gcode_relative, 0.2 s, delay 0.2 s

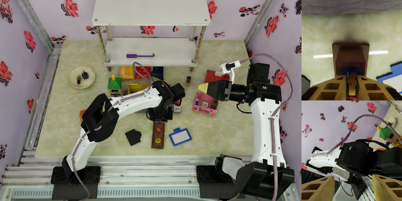R 224 -183 348, 26 96 -11, 52 -24 -82, 41. L 231 -53 63, 1 -1 -100, -8 -100 1, 10. Camera -166 -4 952, 49 -1 -87, -1 -100 0

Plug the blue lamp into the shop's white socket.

T1 G91 G1 X0.0 Y0.0 Z0.0 A0.0 B0.0 C0.0 S40.0
T2 G91 G1 X-0.7 Y1.1 Z22.5 A0.1 B0.1 C0.0 S0.0
